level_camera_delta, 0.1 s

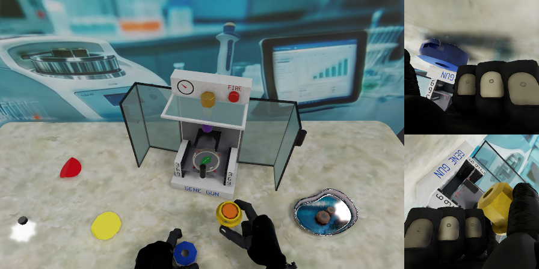R 72 601 292, -89 0 45, -45 0 -89, 43, tips -43 -95 214, -42 -161 211, -15 -109 143, -2 -110 132, 8 -111 124. L -56 703 237, 67 64 37, -49 0 87, 72, tips -49 85 211, -50 179 210, -10 112 139, 3 112 130, 13 114 120. Camera 715, 0 72 70, 100 0 0

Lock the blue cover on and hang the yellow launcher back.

R500500500500500500483t500500500i499499500 L500508501500500501503t500500500i500500500l500500500
